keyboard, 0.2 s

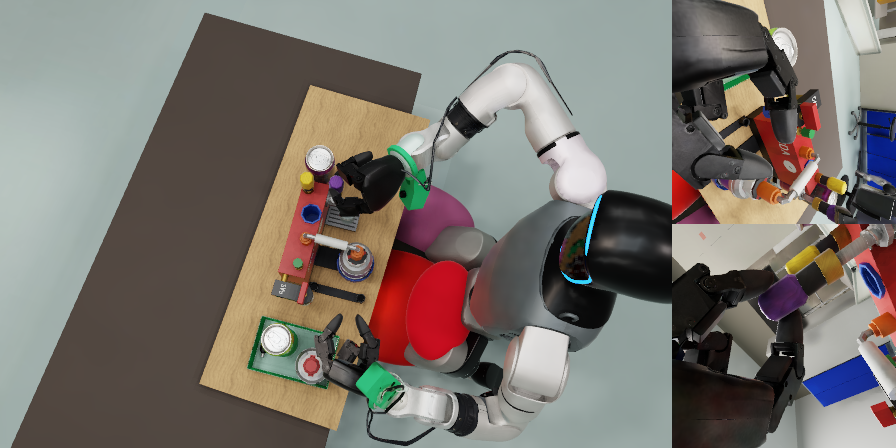R -4 892 310, -86 40 32, -34 2 -94, 23, tips 4 70 132, 2 103 125, -42 41 60. L 19 896 71, 4 8 100, 100 0 -4, 21, tips 5 -71 129, 2 -100 124, -42 -41 59. Camera 1110, 0 97 26, 100 0 0

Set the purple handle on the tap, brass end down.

R> f4 x23 L> z6
